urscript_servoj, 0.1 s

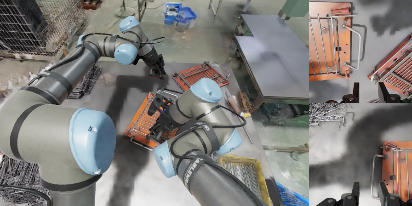R joints -57 -91 -121 -42 117 -36, 434 -18 194, -1 53 -85, 95 -26 -17, 31. L joints -96 -134 -55 -76 62 -78, 772 -56 193, 5 -46 -88, 94 -27 19, 30. Camera 159 -50 768, 60 4 -80, 6 -100 0
servoj([-1.0010, -1.5917, -2.1032, -0.7373, 2.0377, -0.6272]) # right
rq_move(164) # right
servoj([-1.6691, -2.3370, -0.9632, -1.3341, 1.0755, -1.3661]) # left
rq_move(167) # left

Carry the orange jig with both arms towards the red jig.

halt
